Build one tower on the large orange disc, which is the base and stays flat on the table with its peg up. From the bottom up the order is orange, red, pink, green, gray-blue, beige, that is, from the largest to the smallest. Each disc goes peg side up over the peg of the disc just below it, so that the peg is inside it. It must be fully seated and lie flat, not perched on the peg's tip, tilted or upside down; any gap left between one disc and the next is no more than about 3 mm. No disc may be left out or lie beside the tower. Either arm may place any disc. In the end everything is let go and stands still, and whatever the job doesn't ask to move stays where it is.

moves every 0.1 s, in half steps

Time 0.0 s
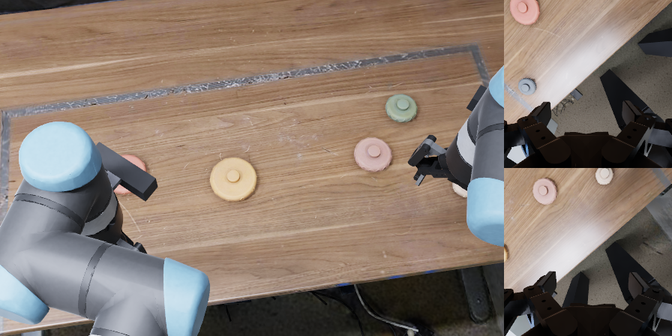C564 R579713340498600500583501444085 L456715319498600498584501445085

R498514512 L496512516
R494528525 L494526529
R488560555 L485556563500500498500
R484582572 L480578584
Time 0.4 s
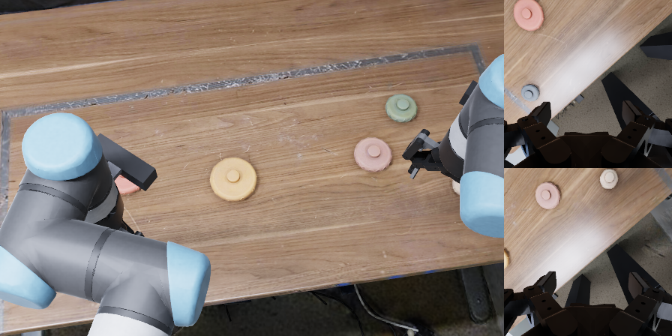C564 R578719347498600500583501444085 L455720327498600499583501445085

R481608592498500498500 L474598609
R480616598 L473606615500500498500
R479622604 L471610619500500498481
R477622604 L471608619500500498481
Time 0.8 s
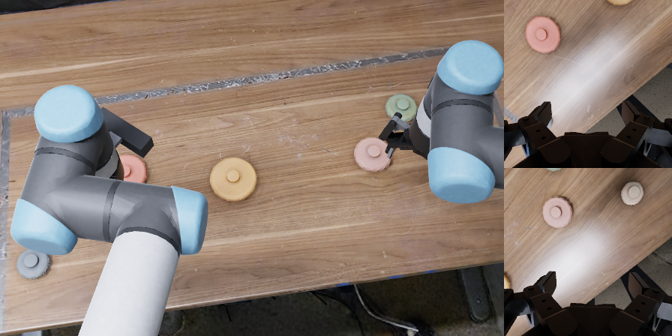C564 R575739365500600500583501444085 L450738348500600500583500445076

R477622602 L471606619500500498466
R477620604500500498500 L473608619500500498481
R480618600 L471608617500500498475
R478618598 L473608615498500500489
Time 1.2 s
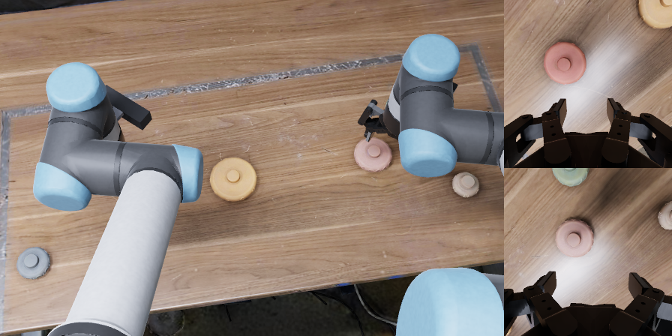C564 R571757382500600501583500444085 L446755368501600500583500445049

R483606576 L476598594500500500491
R485594561 L484590572
R494568529 L489568537
R496552516 L493552519
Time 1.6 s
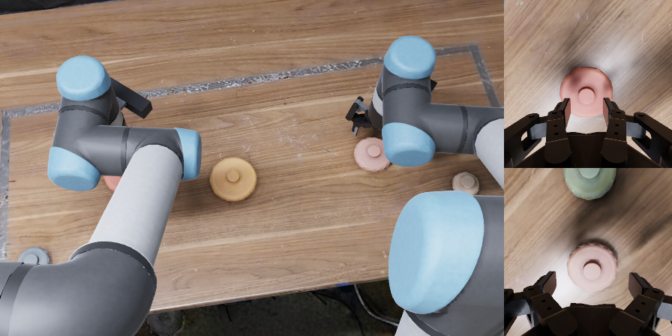C564 R569775394500600501583500444085 L443772383501600501583500445040

R498526500 L496526501
R498514498 L498514498
R499504496 L499506496
R499504496 L499506494
